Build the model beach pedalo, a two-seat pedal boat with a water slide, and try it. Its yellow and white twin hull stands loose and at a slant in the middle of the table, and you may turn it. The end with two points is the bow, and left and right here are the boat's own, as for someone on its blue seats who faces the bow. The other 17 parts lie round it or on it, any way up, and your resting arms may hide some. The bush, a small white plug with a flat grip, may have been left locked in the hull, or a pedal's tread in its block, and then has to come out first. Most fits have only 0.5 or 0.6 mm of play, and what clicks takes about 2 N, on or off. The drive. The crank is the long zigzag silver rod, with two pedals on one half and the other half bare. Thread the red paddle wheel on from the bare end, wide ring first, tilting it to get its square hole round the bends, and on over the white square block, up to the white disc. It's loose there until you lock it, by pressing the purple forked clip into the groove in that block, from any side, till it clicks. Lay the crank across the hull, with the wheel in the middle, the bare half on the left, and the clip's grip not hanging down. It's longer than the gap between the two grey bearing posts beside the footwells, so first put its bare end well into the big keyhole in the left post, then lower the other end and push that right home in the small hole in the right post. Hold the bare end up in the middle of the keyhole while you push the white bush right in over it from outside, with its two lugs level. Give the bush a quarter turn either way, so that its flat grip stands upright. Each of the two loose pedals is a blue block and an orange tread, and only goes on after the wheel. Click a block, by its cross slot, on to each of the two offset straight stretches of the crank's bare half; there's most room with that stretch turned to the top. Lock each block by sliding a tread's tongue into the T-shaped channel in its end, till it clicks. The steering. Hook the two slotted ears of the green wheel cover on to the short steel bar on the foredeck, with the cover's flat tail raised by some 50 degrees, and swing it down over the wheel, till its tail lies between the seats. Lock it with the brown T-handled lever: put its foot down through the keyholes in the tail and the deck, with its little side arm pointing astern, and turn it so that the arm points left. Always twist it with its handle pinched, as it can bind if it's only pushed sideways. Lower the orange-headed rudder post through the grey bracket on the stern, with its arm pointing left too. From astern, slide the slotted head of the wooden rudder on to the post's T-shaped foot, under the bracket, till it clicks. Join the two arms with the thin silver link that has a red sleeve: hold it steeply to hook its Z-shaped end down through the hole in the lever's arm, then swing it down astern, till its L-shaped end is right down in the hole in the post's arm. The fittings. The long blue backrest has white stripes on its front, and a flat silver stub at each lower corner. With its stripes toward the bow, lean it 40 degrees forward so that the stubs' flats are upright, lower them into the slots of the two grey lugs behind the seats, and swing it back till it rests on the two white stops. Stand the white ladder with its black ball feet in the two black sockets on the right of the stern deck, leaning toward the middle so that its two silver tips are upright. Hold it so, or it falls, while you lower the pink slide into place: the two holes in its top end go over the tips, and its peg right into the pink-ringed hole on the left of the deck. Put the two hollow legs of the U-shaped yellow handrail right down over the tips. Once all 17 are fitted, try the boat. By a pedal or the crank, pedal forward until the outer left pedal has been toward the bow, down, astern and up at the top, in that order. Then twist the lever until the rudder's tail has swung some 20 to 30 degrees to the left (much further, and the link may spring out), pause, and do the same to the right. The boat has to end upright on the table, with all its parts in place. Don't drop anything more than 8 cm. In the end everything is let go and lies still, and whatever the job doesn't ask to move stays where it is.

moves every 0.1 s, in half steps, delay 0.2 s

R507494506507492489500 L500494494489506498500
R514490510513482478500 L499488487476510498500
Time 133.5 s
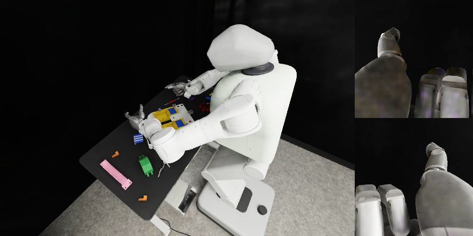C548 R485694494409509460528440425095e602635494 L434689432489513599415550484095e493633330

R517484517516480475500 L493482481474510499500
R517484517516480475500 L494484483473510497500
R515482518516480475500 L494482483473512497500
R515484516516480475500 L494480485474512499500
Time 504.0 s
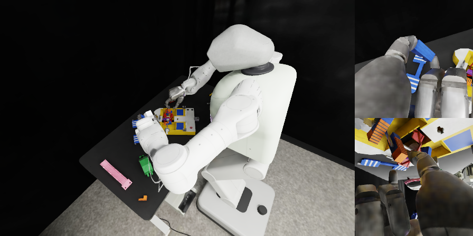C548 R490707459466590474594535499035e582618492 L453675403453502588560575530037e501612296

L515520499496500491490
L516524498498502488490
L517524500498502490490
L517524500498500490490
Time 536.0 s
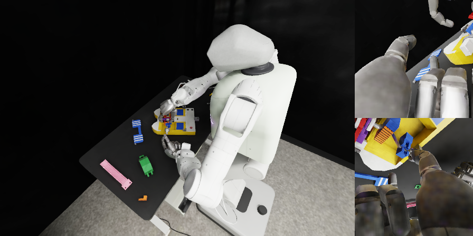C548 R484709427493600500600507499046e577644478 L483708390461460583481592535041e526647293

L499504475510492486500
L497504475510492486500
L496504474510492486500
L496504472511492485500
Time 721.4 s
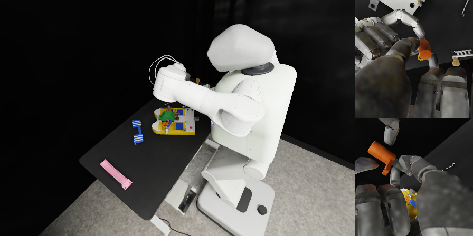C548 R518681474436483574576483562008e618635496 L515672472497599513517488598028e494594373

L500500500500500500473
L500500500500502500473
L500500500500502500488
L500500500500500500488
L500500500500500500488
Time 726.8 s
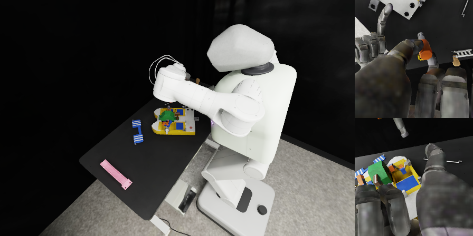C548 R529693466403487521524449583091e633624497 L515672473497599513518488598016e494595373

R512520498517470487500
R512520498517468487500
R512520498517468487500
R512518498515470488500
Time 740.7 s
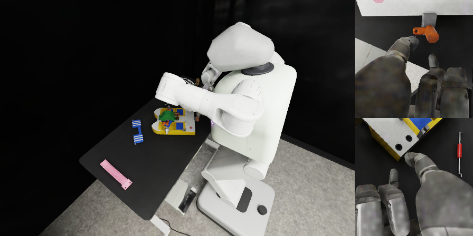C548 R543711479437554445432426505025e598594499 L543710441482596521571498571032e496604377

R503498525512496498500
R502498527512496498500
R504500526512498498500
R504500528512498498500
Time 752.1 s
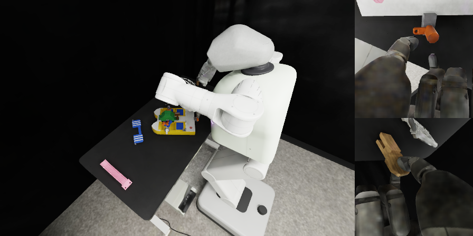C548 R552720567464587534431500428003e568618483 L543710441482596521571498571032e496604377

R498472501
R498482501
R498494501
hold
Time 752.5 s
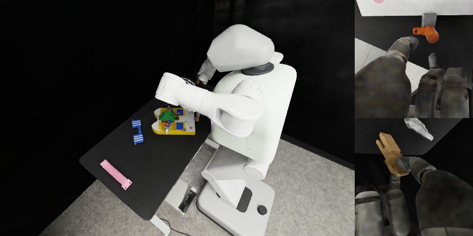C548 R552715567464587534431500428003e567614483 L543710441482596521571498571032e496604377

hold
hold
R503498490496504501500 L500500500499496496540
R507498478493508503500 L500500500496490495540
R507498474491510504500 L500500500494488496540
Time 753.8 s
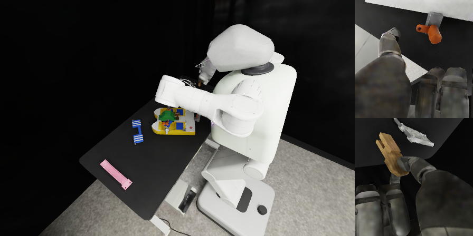C548 R556714555464590527421487440003e566604483 L544709441486598511557499582092e495607375

R507498478493508505500 L500502500495490498500
R507498478493510505500 L500500500494490496500
R508498476491510504500 L502500499496490495500
R507498474491510504500 L501502497494488496500e495518487
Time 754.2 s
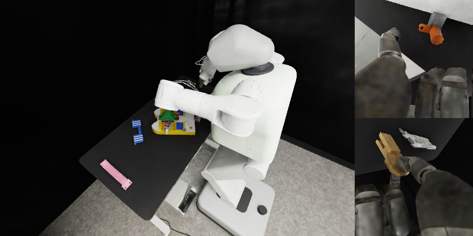C548 R557714550463590524418481446003e567600483 L544710441488599506551501586092e494609373

R509500473491510504500 L502500499494488496500e495518487
R509500473489510504500 L502500499493488494500
R506498481491508504500 L500500500496490495500
R506498481493510503500e495490493 L500502500497490497500
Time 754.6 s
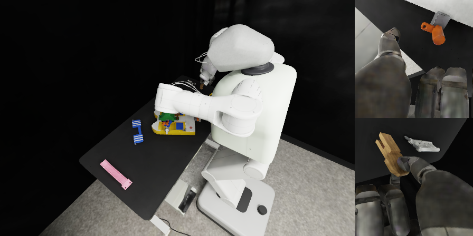C548 R559714545463591520415476452003e567597483 L544710440490599502545502589092e494612372

R507500474491512504500e495488493 L502502499494488496500
R506500472491510504500 L502500499493488494500
R505500473491510504500 L500500500494488496500
R507500474489512504500 L500500500494486496500
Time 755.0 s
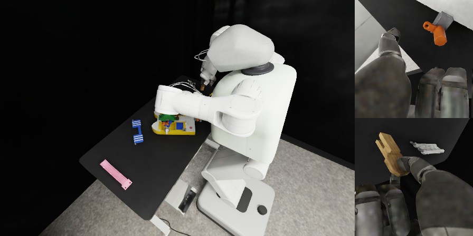C548 R560713540462591517413471460003e567594482 L545710440493600498538504592092e493613371

R504500483493508503500 L502500499497490497500
R504500481493508503500 L499502498496492495500
R503500475491510504500 L502502499493488494500
R505500473489512504500 L502500499494486496500
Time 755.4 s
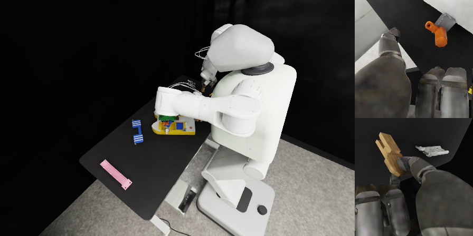C548 R561714535461591513411466469003e569591483 L545710440497600494530507595092e493614370

R505502473489512504500 L502500499494486496500
R503502475491510504500 L500500500493488494500
R503502473489510504500 L500500500493488494500
R505502473489512504500 L501502497493486494500
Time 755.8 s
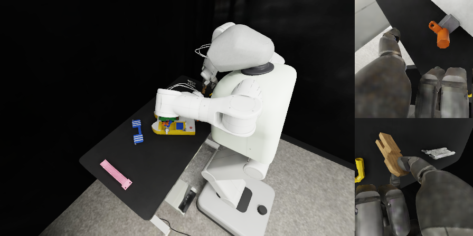C548 R562714529459591509410462479003e570589484 L545710440501599489521510597092e493616370

R505502473489514504500 L502502499494486496500
R502502471489514504500 L502500499494486496500
R502502478491510504500 L502500499496488495500
R502504478489510504500 L500502500493488494500
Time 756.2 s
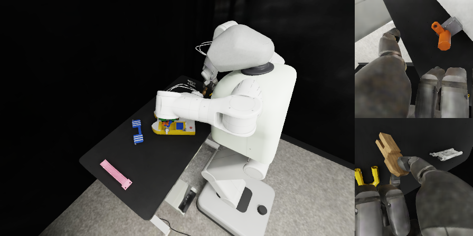C548 R563714523457590505410458490003e572587485 L546710440505599485512514598092e493617369

R503504473489512504500 L502500499493486494500
R502504471489512504500 L502500499493486494500
R502502471487512505500 L501502497493486494500
R502502478491510504500 L500500500494488496500
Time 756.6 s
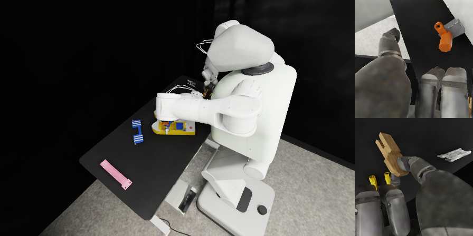C548 R564715519455589502411455499003e574586486 L546710440510598482505517598092e493619368

R502502478491510504500 L502500499494488496500
R503504473489512504500 L502500499494486496500
R503504473489514504500 L501502497493486494500
R503504473489512504500 L502502499493486494500
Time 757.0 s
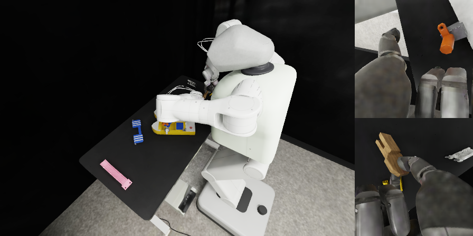C548 R564716513452588498412453511003e576586487 L546710440516597479495522597092e493621367

R500502478491510504500e500498500 L500500500494488496500
R500502478491510504500e502498499 L502500499494488496500
R501502474489512504500 L500502500493486494500
R502504471487514505500 L502502499493486494500
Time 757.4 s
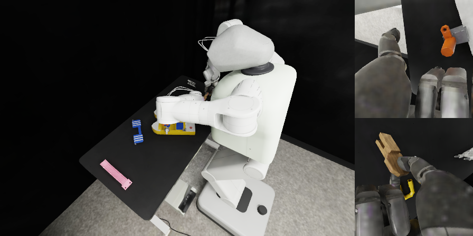C548 R565716508450586496415452521003e578586488 L546710440521595477487526596092e493622366

R502504471487512505500 L501500497493486494500
R502502478491510504500 L501500497496490495500
R502502478491510504500
R501504474489512504500
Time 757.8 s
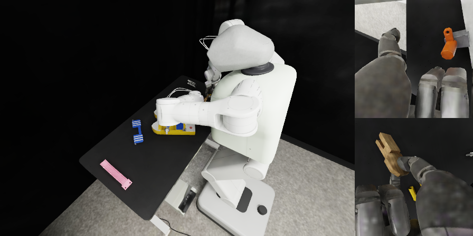C548 R565717503447584493419451532003e580586490 L547710440527593475479531593092e493624366

R502504471489512504500
R502504471487512505500
R502502478491510504500
R502502478491510504500
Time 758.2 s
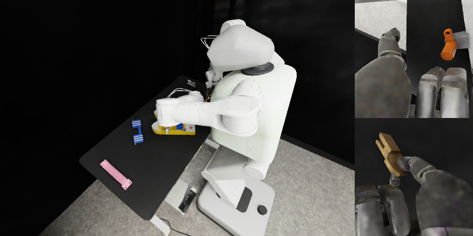C548 R566718497443582490423452543003e583586491 L547710440527593475479531593092e493624365

R501502474489512504500
R502504471486514503500
R502504471487512505500
R503502480491510504500e526508513
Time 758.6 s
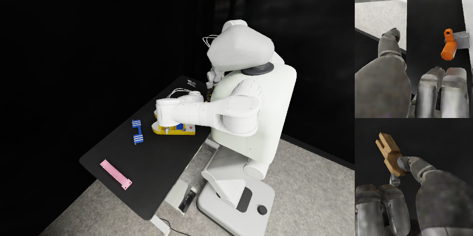C548 R566718492441580489428454553003e586587493 L547710440527593475479531593092e493624365

R503502480491510504500e529508515
R502504476489512504500
R502504471489512504500
R502504471489512504500
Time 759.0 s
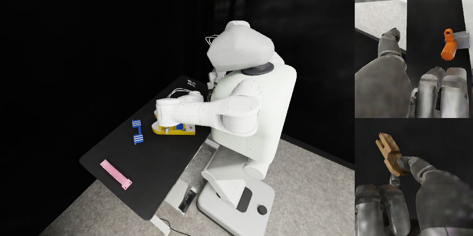C548 R567719487437577488434456561003e590589495 L547710440527593475479531593092e493624365

R502502478491510504500
R502502478490510502500
R501504474488512502500e531516514
R502504471487514505500e538518516
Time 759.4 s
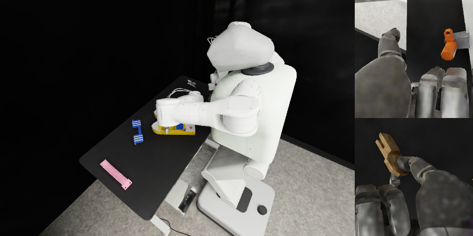C548 R567719482435575487440460569003e594591497 L547710440527593475479531593092e493624365

R505504473487514505500
R500502478491510504500
R500504478491510504500
R501504474489512504500
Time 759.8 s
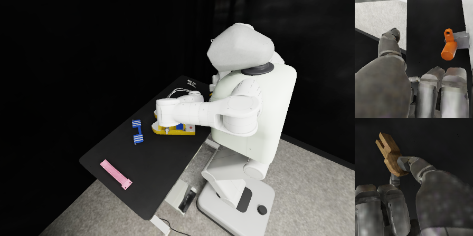C548 R568720477432572486447464577003e598594499 L547710440527593475479531593092e493624365

R502504471486512503500e533522509
R500506472487512505500e538524509
R504504481493510503500
R501504480491510504500
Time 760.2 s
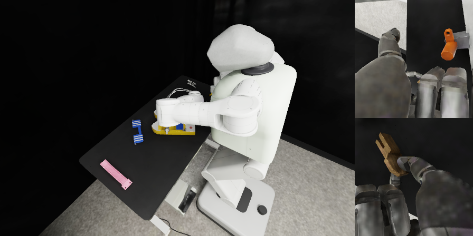C548 R568721471428568486455470584003e603597501 L547710440527593475479531593093e493624365

R497506475489512504500
R500508472486514503500
R498506473486514503500e532528505
R501504485493508503500e534520504
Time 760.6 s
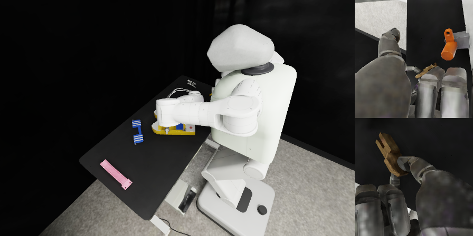C548 R568722467425565487462474589003e606601501 L547710440527593475479531593093e493624365

R501506485493510503500
R496508478489512504500
R496508474484514504500
R496508474486514503500
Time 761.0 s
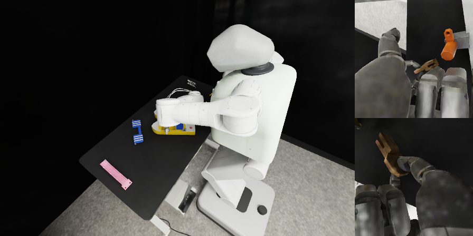C548 R567723463423562488470480593003e611606502 L547710440527593475479531593093e493624365

R496510474487514505500e523532500
R496510474487514505500e527534498
R499512475486514503500
R495510476486514503500
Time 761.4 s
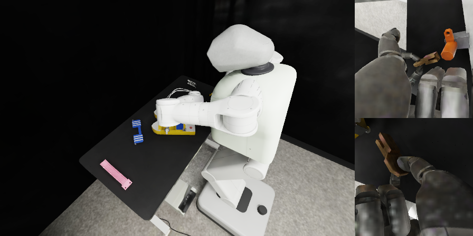C548 R566725456419558490481490598003e613612502 L547710440527593475479531593093e493624365

R496508478487512505500
R496508478489512504500e518530495
R497508480490510502500e522528496
R502510482490510502500
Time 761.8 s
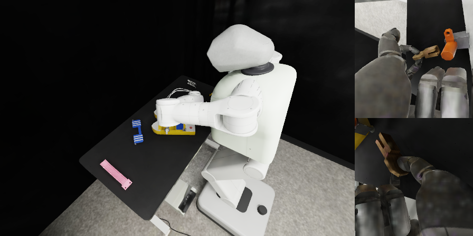C548 R564727452416554493491498600003e614618501 L547710440527593475479531593093e493624365

R498508484491510504500
R498506488493506503500
R495502491494504502500e518514495
R489502493496504501500e522514496
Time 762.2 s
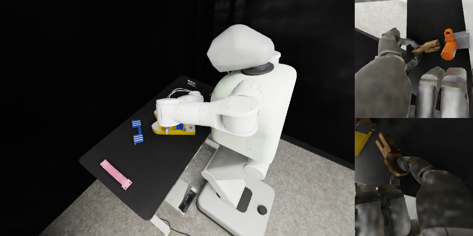C548 R564729449415552495496505600003e616622500 L547710440527593475479531593093e493624365

R494504496497504499500
R493502494497504499500
R492502495
R492502497498502501500
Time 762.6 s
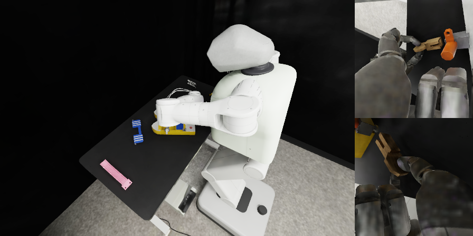C548 R563729447415552496499507600003e618625499 L547710440527593475479531593093e493624365

R492502497496502501500e518512495
R494502496e524514495
R501504497498504501500
R495502498
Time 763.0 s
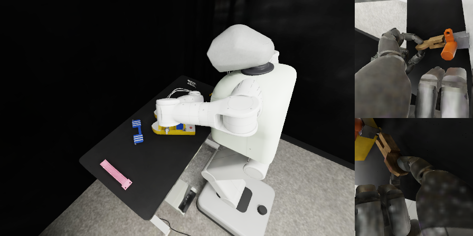C548 R561730446414551496500509600003e619626499 L547710440527593475479531593093e493624365

R492500497
R492500497498502501500
R495502498e513510495
R495502498498502501500e518510495
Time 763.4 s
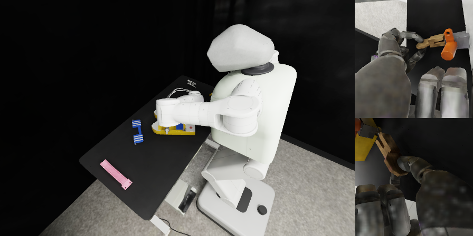C548 R560730446414551497501509600003e620628498 L547710440527593475479531593093e493624365

R499502496497502499500
R497502497497502499500
R495502498
hold
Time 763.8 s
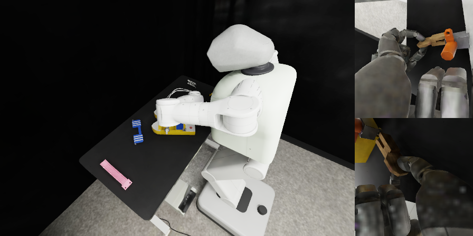C548 R559730445414550497503511599003e622629498 L547710440527593475479531593093e493624365

Re510504498 Le500492506
Re512504498 Le500492506
hold
hold
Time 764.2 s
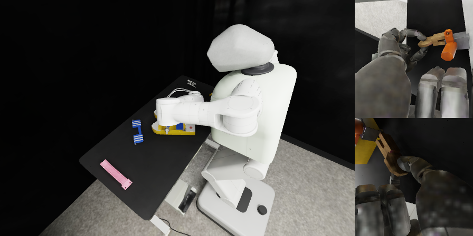C548 R558730445414550497503511599003e622630497 L547710440527593475479531593093e493623366

hold
hold
hold
hold
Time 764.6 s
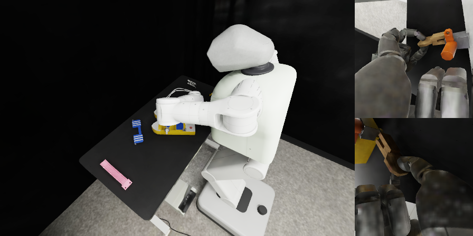C548 R558730445414551497503511599003e622630497 L547710440527593475479531593093e493623366

hold
R501500502
R501500502503500497500
hold
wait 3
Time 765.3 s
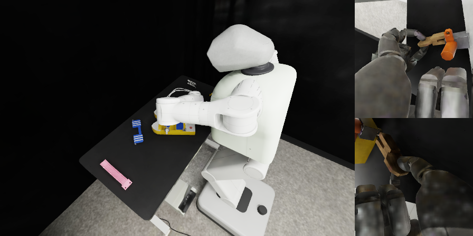C548 R558730445414551498503510599003e623630497 L547710440527593475479531593093e493623366

hold
R498500501
R494500502
R494500500
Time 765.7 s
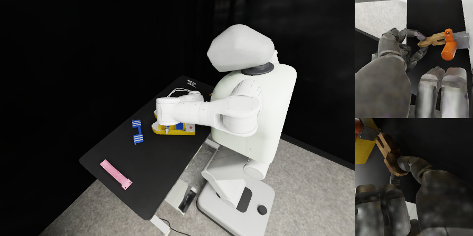C548 R558730445414552498503510599003e623630497 L547710440527593475479531593093e493623366

R494500500
R494500500
R494500500e514506497
R494500500e516506496
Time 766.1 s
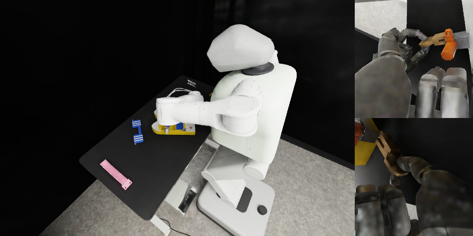C548 R557730445414552498504510599003e622630497 L547710440527593475479531593093e493623366

R499500498
R496500500
R494500500
R492500501
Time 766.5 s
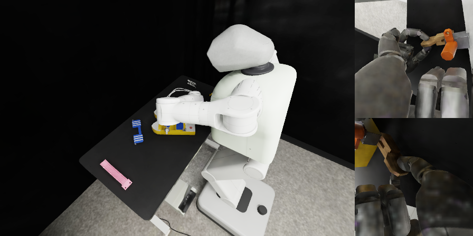C548 R556730445415552498504510599003e624631497 L547710440527593475479531593093e493623366

R494500500
hold
Re510502498
Re510502498
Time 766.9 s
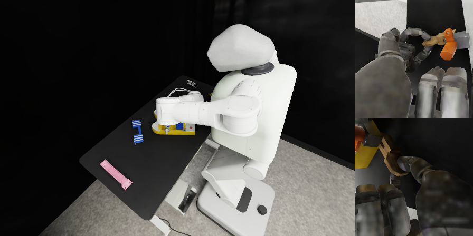C548 R555730445414552498503510599003e623631497 L547710440527593475479531593093e493623366

hold
hold
hold
hold
